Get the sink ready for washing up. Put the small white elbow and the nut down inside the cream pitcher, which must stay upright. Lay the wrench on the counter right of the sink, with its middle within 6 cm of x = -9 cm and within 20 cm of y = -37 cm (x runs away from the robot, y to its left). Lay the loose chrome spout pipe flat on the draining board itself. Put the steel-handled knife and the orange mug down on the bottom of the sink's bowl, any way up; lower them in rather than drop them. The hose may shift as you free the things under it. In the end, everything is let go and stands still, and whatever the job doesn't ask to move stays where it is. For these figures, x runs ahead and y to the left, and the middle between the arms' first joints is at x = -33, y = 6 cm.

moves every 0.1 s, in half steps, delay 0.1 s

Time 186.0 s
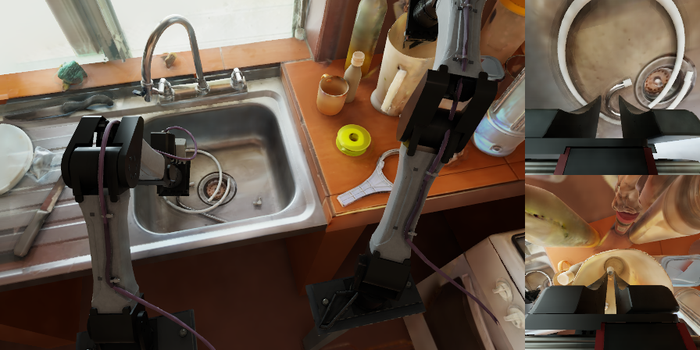C558 R584634424503579562600501493012 L438726372500588547600501499035

R500510500497500500529 L496510492497498500466
R500510500497500500521 L495508489496498502485
R499510502 L494508488496498502489
R499510502 L494508488496498502489
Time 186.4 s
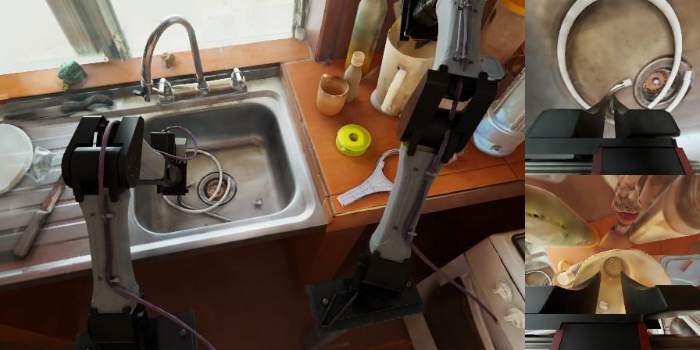C558 R584634424503579562600501493039 L438726373501588548600500499013

R499508502 L494508488496498502489
R500482490500500500500 L493480485505494513490
R498454479503500500500 L490450483515490528490
R495430469510502497500 L483426483521484540490
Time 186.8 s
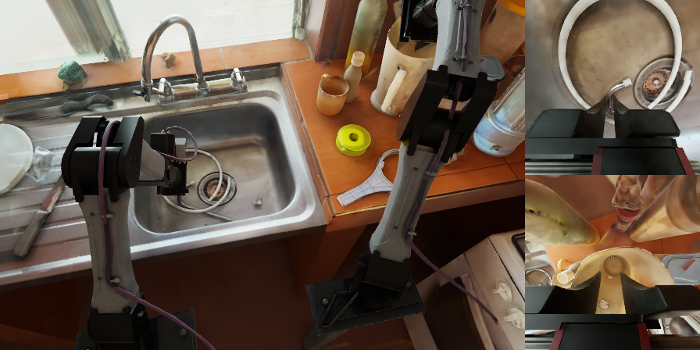C558 R583634423503580560600502493039 L438726372499587549600502499013

R496414465513502495500 L481400492526482546490
R487406449513502495500 L481378516535482547490
R481398437511502495500 L477368525540482548490
R468408431508502496500 L475368524540482548490
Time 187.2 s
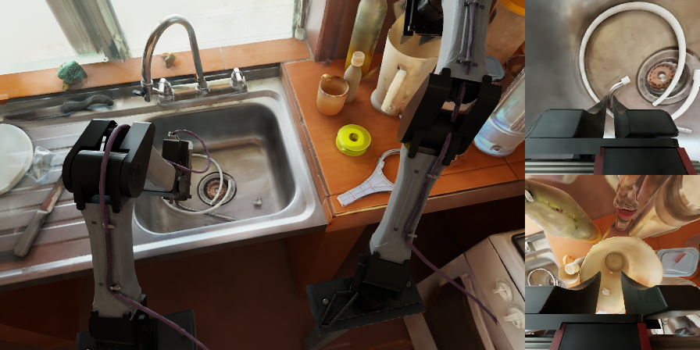C558 R582626418504578562600501493039 L437718368479580556597523504011

R458426431502502497500 L473372520537482548490
R469450451 L476400513528486537490
R458474455 L476406513524488535490
R454490457496500499500 L479410512524490532490
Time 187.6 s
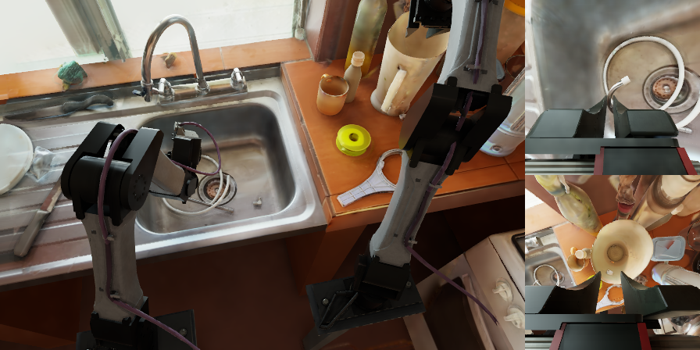C558 R579616410506578563600500491039 L435707371461566565590541512011

R453492456 L485408514524492532490
R464482467 L489418512520494524490
R470486469500502500500 L489424509518494523490
R473490473 L489426509518494520490
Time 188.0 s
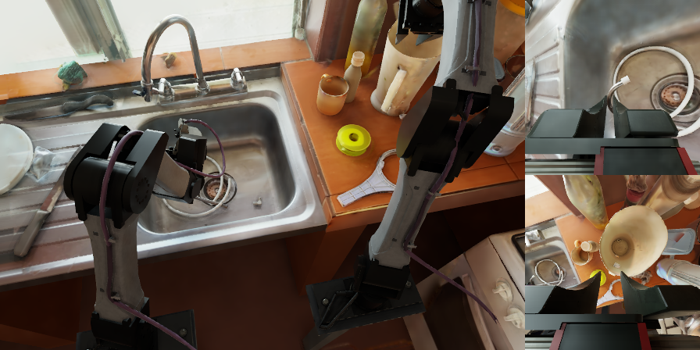C558 R573617406505580560600499492039 L433701373452556568584552517011

R471496475498502499500 L491426509516494519490
R472492477 L494430508516496516490
R476490478 L496428509517496514490
R477490477 L496430509517496514490
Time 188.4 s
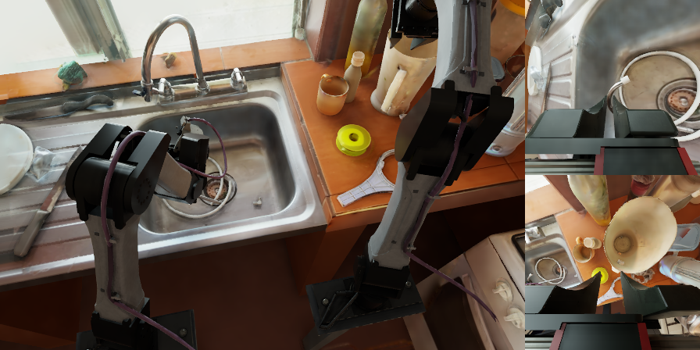C558 R570619404505581558600499492039 L431698374447549569579559519011

R477488477503502500500 L497432508515496513490
R477488477 L497434508516496512490
R483488483 L500438507514496508490
R487488483 L502446504512498504490
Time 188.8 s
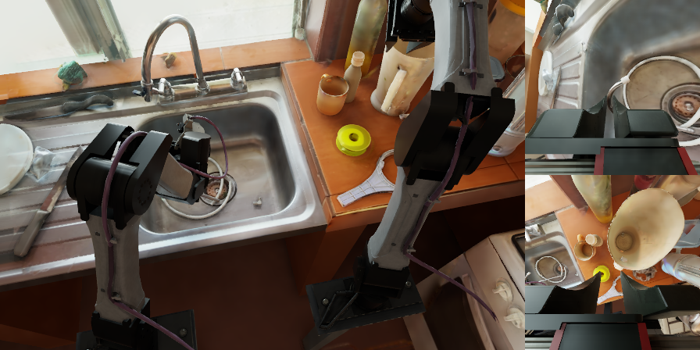C558 R568619402506582557600499491039 L430695375444544570575562521011

R489486487 L502448504510498503490
R489484487 L502450504512498501490
R491484489 L504450505512498501490
R491484489 L504450505512498501490
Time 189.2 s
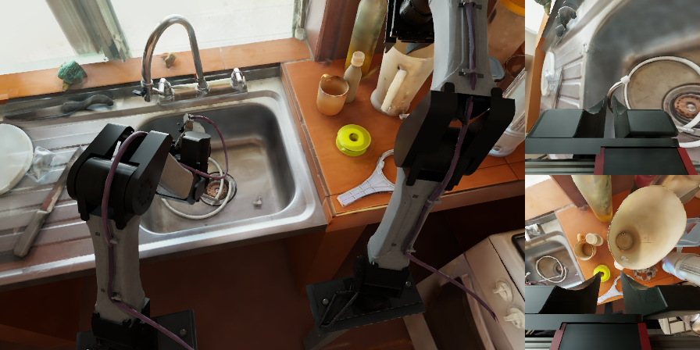C558 R568620402506582557600499491039 L430694375443543570574563521011

R493484490 L503456502512498501490
R495490494 L502472501507498500490
L500488497
R500506500
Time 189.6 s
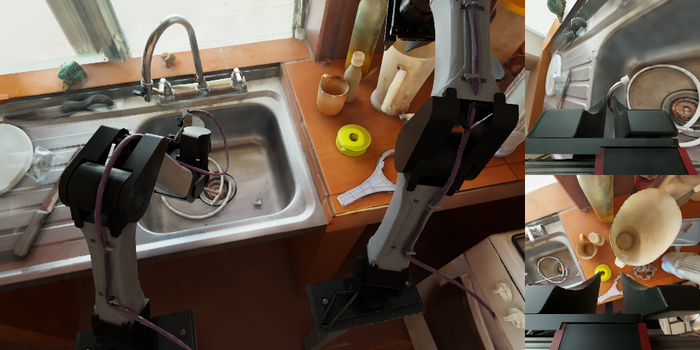C558 R567617400506580559600499491039 L431688376442539572574563525011

R500506500
hold
hold
hold
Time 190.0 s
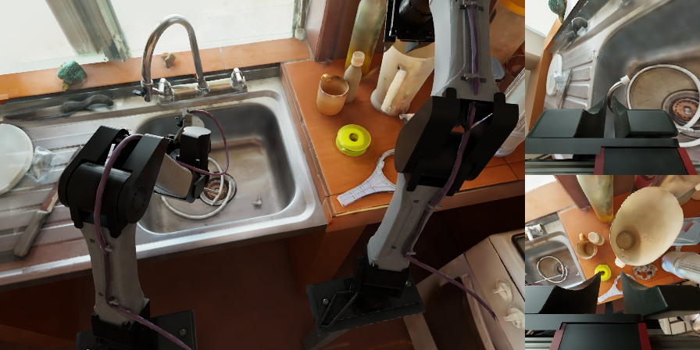C558 R567618400506581559600499491039 L431688375442539572574563525011

R480516490497498500518
R458532480494498501518
R443544469493498500511
R442542468493500500500
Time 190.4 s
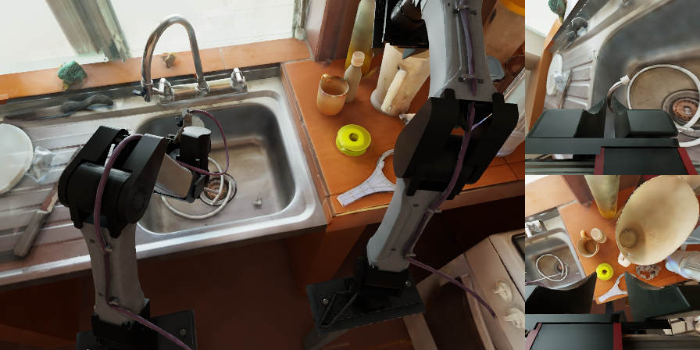C558 R562622398505582557600499493057 L431688375442539572574563525011

R447544467493504500500
R450546470493504500500
R452550471493504500500
R451552472493504500500
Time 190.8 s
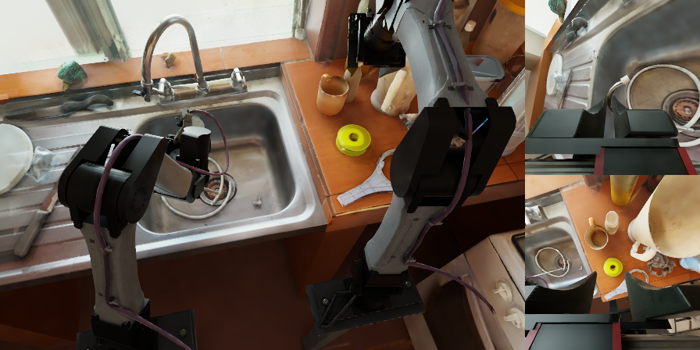C558 R552630393504584553600498494057 L431688375442539572574563525011

R451552472493504500500
R451552472493506500500
R453552473494506501500
R454552475494506501500
